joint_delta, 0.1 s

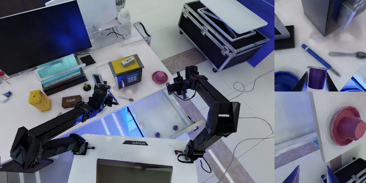R joints 3 97 66 -31 -14 -103, 397 -238 92, 40 24 -88, 83 30 46, 37. L joints -30 66 30 -8 -14 -13, 287 182 96, 71 -15 -69, -18 -98 2, 25. Camera -105 -2 873, 50 1 -87, 6 -100 2

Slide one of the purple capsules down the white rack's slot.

R500500500500500500499 L612519616402528525487
